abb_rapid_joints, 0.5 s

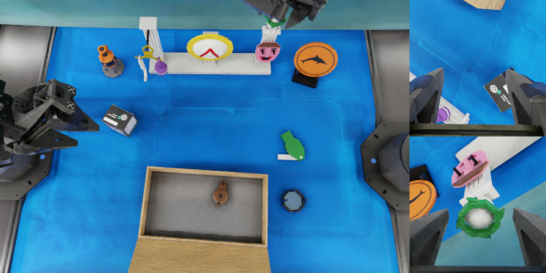R joints -40 13 -8 2 85 -95, 270 -134 190, -2 2 -100, 58 82 0, 58. L joints 12 -46 51 -17 52 91, 2 219 206, -10 -57 -81, -33 79 -51, 55. Camera -137 -2 687, 28 1 -96, 2 -100 -1
T_ROB_R: MoveAbsJ [-40.1,13.4,-8.1,1.7,84.9,-95.0], vmax, fine, tool0;
T_ROB_R: g_MoveTo 57.8;
T_ROB_L: MoveAbsJ [12.1,-45.5,51.4,-16.9,51.8,90.8], vmax, fine, tool0;
T_ROB_L: g_MoveTo 55.0;

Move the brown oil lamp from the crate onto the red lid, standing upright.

T_ROB_R: MoveAbsJ [-40.3,12.8,-12.3,1.9,89.0,-95.3], vmax, fine, tool0;
T_ROB_R: g_MoveTo 60.5;
T_ROB_L: g_MoveTo 55.1;
